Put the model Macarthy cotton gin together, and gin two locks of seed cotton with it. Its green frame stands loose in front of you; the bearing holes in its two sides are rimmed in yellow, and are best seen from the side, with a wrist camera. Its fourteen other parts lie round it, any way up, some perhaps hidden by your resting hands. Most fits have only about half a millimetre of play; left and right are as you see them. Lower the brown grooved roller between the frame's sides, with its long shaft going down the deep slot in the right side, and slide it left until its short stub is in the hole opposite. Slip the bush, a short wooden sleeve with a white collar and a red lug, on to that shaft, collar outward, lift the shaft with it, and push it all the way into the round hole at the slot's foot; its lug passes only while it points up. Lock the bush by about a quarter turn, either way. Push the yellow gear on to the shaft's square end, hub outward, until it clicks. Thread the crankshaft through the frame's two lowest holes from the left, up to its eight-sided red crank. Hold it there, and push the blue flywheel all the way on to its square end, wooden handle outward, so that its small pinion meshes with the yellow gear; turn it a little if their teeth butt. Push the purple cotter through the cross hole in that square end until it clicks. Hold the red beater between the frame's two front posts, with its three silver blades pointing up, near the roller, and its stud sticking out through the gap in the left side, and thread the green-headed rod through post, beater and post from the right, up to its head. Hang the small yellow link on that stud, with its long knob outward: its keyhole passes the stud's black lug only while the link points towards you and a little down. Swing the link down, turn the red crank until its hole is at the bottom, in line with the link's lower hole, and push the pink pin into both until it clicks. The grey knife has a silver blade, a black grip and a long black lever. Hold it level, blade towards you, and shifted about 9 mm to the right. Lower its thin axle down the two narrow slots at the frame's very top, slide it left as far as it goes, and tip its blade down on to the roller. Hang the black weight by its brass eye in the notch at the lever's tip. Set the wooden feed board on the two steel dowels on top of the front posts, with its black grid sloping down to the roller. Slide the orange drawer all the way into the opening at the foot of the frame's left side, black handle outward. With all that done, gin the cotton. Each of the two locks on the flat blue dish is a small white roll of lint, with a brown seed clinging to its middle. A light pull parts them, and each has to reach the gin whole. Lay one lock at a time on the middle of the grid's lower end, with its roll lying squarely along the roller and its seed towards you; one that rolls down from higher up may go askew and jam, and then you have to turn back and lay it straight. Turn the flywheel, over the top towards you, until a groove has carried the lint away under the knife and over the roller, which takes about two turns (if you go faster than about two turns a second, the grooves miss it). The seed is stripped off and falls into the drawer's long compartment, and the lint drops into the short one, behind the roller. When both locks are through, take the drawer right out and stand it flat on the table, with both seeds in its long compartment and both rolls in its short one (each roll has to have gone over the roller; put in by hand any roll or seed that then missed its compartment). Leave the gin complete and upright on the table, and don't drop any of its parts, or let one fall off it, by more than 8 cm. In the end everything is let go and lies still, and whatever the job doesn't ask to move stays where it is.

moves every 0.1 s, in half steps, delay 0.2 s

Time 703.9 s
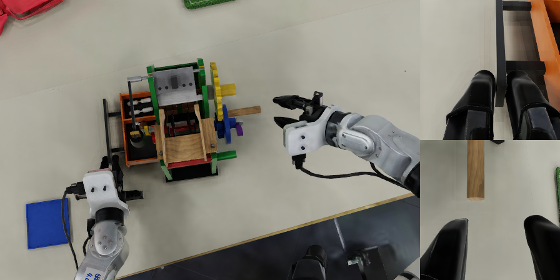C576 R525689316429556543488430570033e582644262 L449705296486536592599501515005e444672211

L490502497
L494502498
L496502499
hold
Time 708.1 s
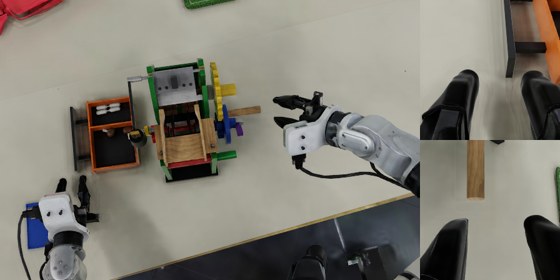C576 R525689316429556543488430570033e582644262 L432706285485538591599502515024e440665203

L496490484
L496494484
L497494482
L497494482
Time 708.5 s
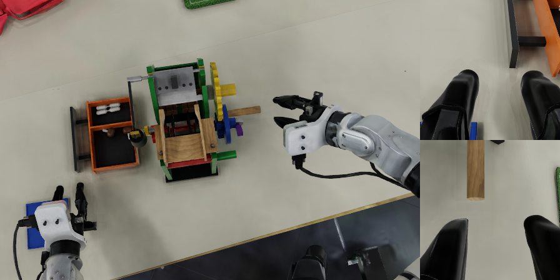C576 R525689316429556543488430570033e582644262 L432704282485538591599502515024e439663200

L496496486
L498498493
L497502495
L497504495
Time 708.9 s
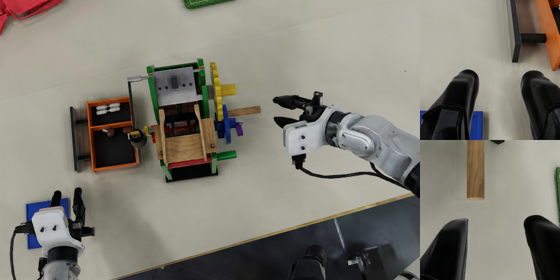C576 R525689316429556543488430570033e582644262 L431703279485537592599502515024e439661198

L497504495
L497504495
L497504497
hold
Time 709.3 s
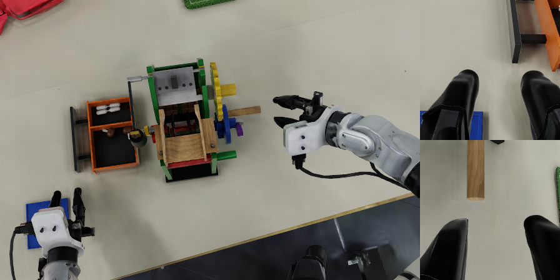C576 R525689316429556543488430570033e582644262 L431703279485537592599501516024e439661198

hold
hold
hold
hold
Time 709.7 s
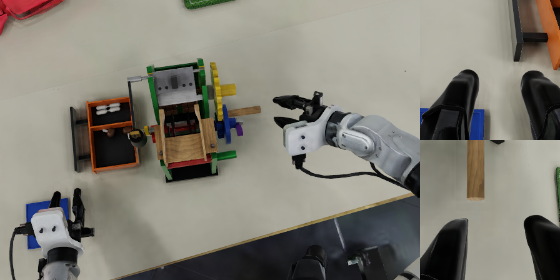C576 R525689316429556543488430570033e582644262 L431703279485537591599501516024e439661198

hold
hold
hold
hold
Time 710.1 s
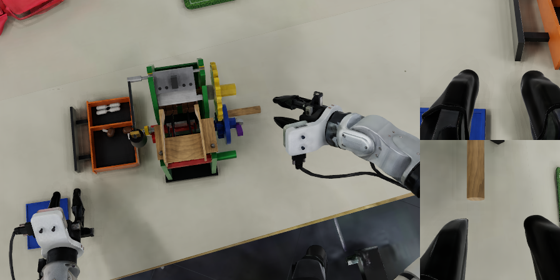C576 R525689316429556543488430570033e582644262 L431703279485538591599501516024e439661198

hold
hold
hold
hold
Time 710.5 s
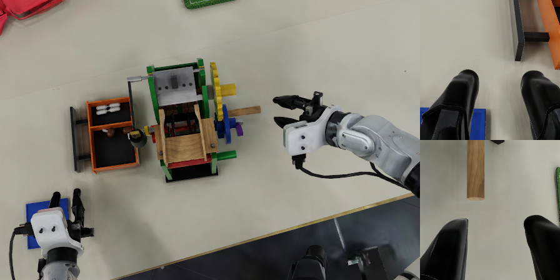C576 R525689316429556543488430570033e582644262 L431703279485538591599501516024e439661198

done
